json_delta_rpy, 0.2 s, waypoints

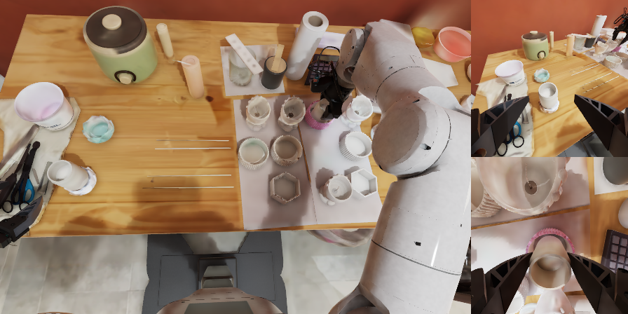R 547 -340 62, 0 0 -100, 100 -9 0, 59. L 257 405 192, 75 -32 -58, -41 -91 -2, 90. Camera 146 1 721, 34 -7 -94, -3 -100 7

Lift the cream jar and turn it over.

{"right": {"position": {"x": -0.1, "y": 0.1, "z": 0.0}, "grip": 0.41}}
